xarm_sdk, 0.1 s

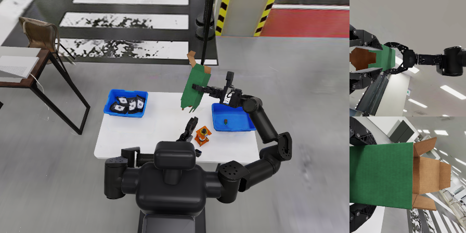R 563 -105 461, 48 85 -19, 56 -47 -68, 93. L 407 -112 338, 61 -33 72, 55 -48 -68, 40. Camera -150 -28 1323, 50 3 -86, 5 -100 -1
right.set_servo_cartesian([562.7, -104.8, 461.3, -106.1, -45.3, -18.0])
right.set_gripper_position(761)
left.set_servo_cartesian([406.8, -111.8, 337.6, -43.5, -6.5, -125.0])
left.set_gripper_position(328)

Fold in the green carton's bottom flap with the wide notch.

right.set_servo_cartesian([563.4, -107.0, 463.2, -105.3, -45.3, -19.6])
right.set_gripper_position(427)
left.set_servo_cartesian([413.9, -110.7, 343.5, -43.2, -6.5, -124.6])
